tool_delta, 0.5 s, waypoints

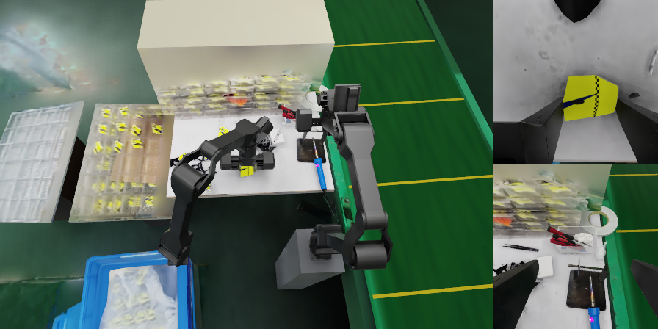R 230 689 523, -4 66 75, 100 0 5, 86. L 4 941 460, -2 100 -3, 100 2 3, 44. Camera 955, 0 89 46, 100 0 0

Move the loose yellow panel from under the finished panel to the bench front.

R500500500500500500501 L500500500500500500516
